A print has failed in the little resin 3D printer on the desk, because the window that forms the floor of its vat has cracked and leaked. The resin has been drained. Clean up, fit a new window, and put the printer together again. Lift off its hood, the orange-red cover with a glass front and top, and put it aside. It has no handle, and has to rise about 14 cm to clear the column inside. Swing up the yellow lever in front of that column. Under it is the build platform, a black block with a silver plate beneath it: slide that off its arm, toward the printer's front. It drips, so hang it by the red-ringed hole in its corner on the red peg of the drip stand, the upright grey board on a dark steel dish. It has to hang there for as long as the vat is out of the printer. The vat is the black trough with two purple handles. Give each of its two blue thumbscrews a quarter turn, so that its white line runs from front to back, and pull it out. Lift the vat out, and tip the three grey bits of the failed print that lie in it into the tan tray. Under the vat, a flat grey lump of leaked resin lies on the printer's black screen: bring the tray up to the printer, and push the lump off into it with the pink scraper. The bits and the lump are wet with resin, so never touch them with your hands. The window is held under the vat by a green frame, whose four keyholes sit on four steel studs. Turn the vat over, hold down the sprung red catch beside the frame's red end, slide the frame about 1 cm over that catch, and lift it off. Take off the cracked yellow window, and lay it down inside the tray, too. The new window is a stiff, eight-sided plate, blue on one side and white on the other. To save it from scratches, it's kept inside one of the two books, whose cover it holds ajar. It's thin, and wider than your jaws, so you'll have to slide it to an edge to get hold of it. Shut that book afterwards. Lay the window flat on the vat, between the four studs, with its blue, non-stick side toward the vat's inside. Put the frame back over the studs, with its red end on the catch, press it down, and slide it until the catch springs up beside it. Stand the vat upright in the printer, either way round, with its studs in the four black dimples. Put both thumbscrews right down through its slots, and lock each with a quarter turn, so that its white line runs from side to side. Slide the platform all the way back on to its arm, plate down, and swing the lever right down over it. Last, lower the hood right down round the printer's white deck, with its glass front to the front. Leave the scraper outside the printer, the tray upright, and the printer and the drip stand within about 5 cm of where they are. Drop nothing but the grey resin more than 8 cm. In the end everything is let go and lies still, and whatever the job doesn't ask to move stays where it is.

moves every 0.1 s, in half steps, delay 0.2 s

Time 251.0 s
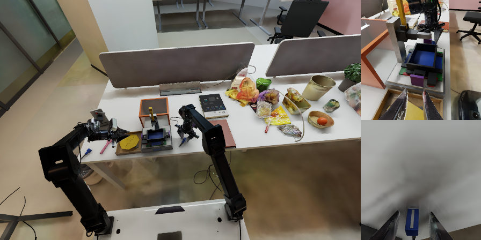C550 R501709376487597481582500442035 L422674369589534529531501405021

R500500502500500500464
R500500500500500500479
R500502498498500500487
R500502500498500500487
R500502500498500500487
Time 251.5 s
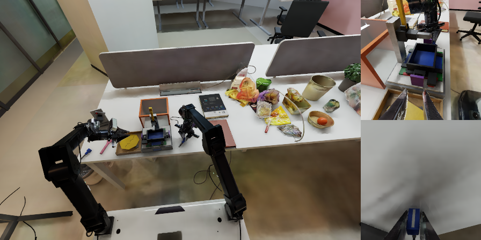C550 R501709376486597481582500442013 L422674369589534529531501405021

R500470496500500498490
R498436496504498498490
R490406497518494495490
R484392499531488492490
R478398503539486489490
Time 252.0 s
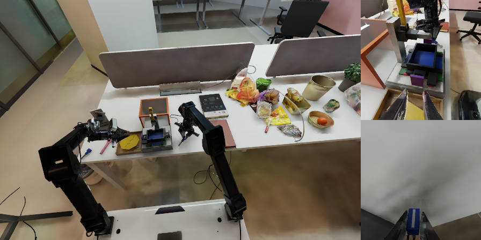C550 R501700376487598484582502443013 L422674369589534529531501405021

R478410505541486489490
R482428507541486489490
R481438511543486489490
R479448513545486489490
R477452515547486489490
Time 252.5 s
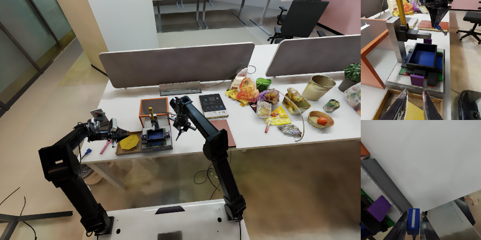C550 R496680376496599513590509456013 L422674369589534529531501405021

R477454517547486491490
R477456521547486491490
R477456521547486491490
R475454518547486489490
R475452518549486491490
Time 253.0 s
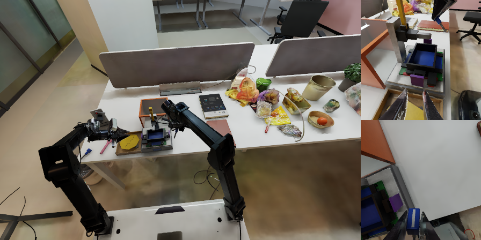C550 R491672376500590543595513473013 L422674369589534529531501405021

R475450518549486491490
R475452518549486491490
R475452518549486491490
R475458516549488493490
R473462516551488493490
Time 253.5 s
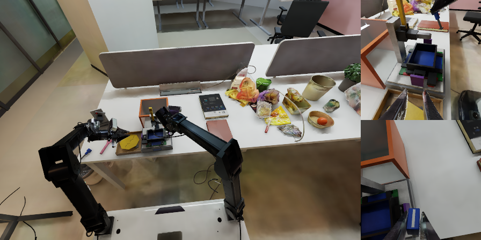C550 R485666377499572569599510491014 L422674369589534529531501405021

R471474516551488493490
R471482516551486493490
R473490516548488495490
R475492514542490497490
R479488511536492500490
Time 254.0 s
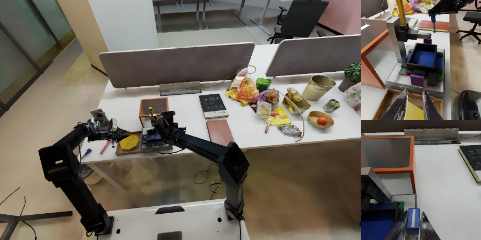C550 R480667379493547588600502506014 L422674369589534529531501405021

R481492509524496502490
R484494507514500503490
R486496505510502505490
R488498503508502505490
R488500503508502505490
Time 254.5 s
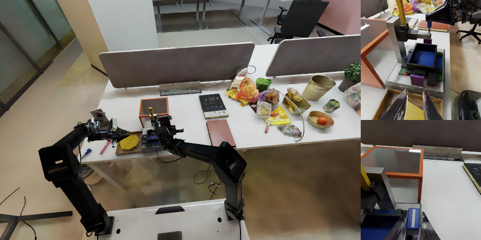C550 R476669380489534593599499512014 L422674369589534529531501405021

R488500503508502503490
R490498501506504502490
R496492502506504504490
R498488504506504504490
R498486504506502504490
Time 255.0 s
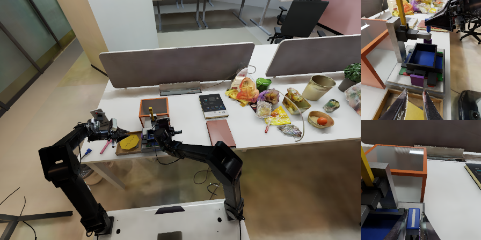C550 R474671379489533594599498512014 L422674369589534529531501405021

R498488504504502504490
R500488504504502504490
R500490504
R500492502
R500496502
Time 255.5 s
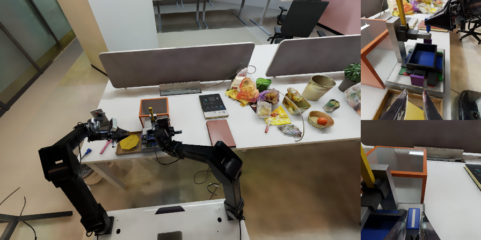C550 R474670380489532594599499512014 L422674369589534529531501405021

hold
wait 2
R500508500
R498518500498502500490
R500526498
R500528496
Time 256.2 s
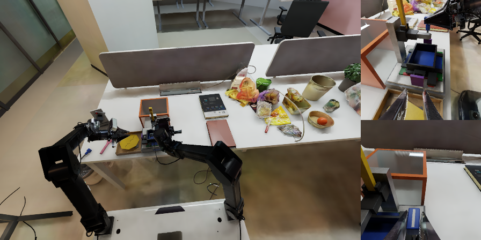C550 R474670380490531595599500511014 L422674369589534529531501405021

R500526496
R500526498
R500526498
R498524498
R498526498496500500490
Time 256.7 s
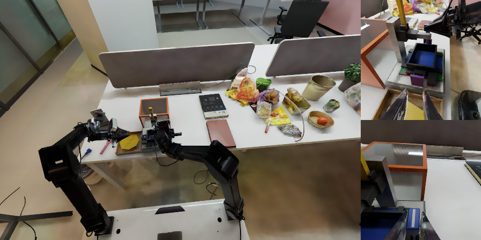C550 R474676380490531594599499510014 L422674369589534529531501405021

R500526498
R500526496
R500524496
R500520498
R500518498
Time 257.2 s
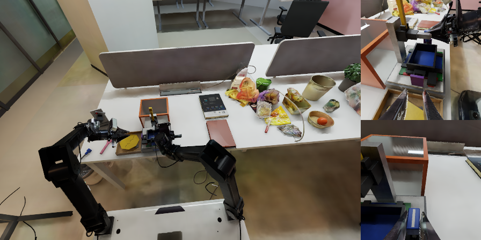C550 R474681380491533594599499510014 L422674369589534529531501405021

R498520498
R500520498
R500514498
R500506498
R500504498
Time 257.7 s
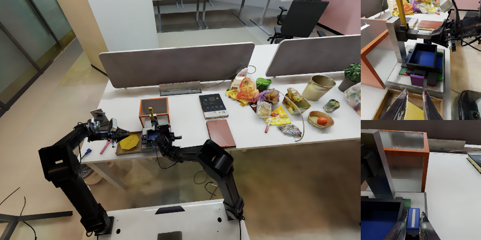C550 R474684380491533594599499510014 L422674369589534529531501405021

R500506498
R500506498
R500506498
R500504498
R500504498
R500504500
R500504500
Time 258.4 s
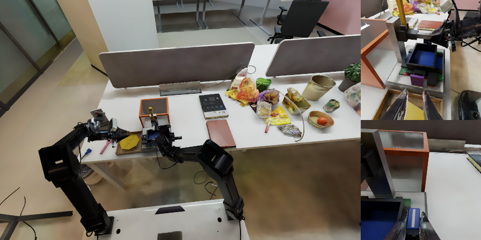C550 R474684380491532594599500510014 L422674369589534529531501405021

R500504498
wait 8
R498502500502482500490
R498502502504466500490
R494502502506456498490
R494502502506456496490
R492502499504456496490
R494504500502454496490
R494504500502454496490
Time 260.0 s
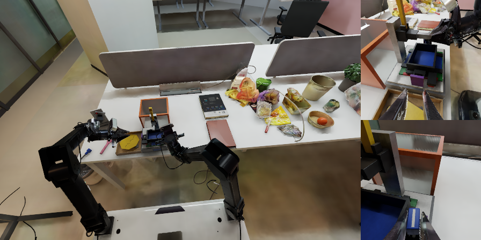C550 R473684380462529588592501539014 L422674369589534529531501405021

R494502498502454496490
R496504496502456496490
R496504496500456496490
R496504496502456496490
R496504496502456496490
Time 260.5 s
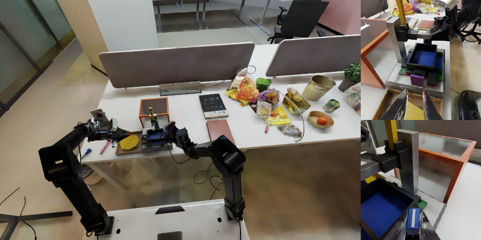C550 R473684380433529568572501570014 L422674369589534529531501405021

R496504496502456496490
R496504496502456496490
R496504498502456496490
R498504498504456496490
R498504496504456498490
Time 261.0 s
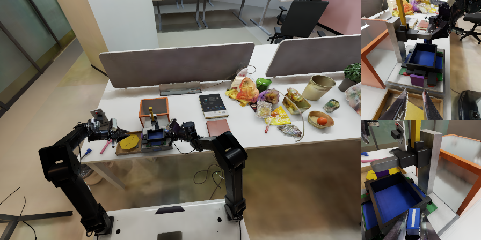C550 R472684379413530540543501591014 L422674369589534529531501405021

R498504496504456498490
R498504496504456498490
R498504496504458498490
R500504494504458498490
R500504494504456496490
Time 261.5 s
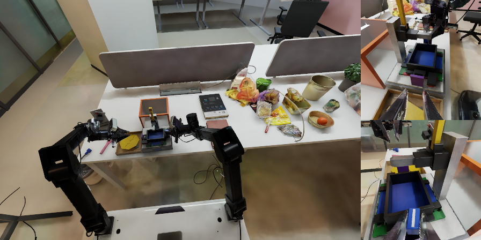C550 R472684378405529508508501600014 L422674369589534529531501405021

R500504494504472498490
R500504494504488498490
R500504498
R498504502
R498504502
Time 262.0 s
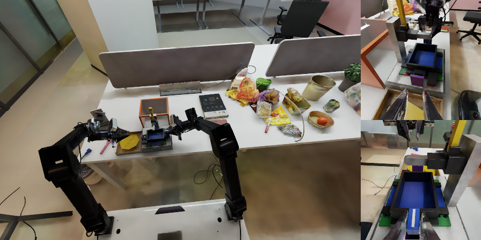C550 R472684377405530490489500599014 L422674369589534529531501405021

R498504502
R498504502
R498504502
R500504502
R500504502
hold
R500504502
